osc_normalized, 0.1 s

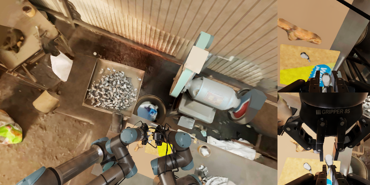R 296 21 124, -11 39 -91, 95 31 2, 11. L 285 57 116, 15 -37 -92, 93 37 0, 27. Camera 301 143 1234, 20 7 -98, 38 -92 1

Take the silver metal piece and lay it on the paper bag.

[-0.019, -0.015, -0.017, 0.000, 0.000, 0.000, 1.00, 0.045, 0.111, 0.019, 0.006, -0.002, -0.010, 0.24]
